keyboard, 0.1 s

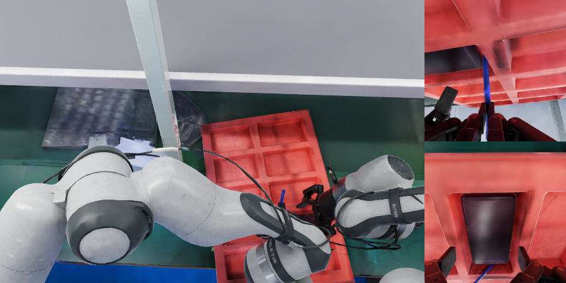R 245 1091 326, -45 89 -8, 11 -4 -99, 83. L 183 1052 354, 5 54 84, -99 -5 9, 8. Camera 1130, -1 88 47, 100 1 0

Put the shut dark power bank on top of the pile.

R> f3 L> q1 l1 x8
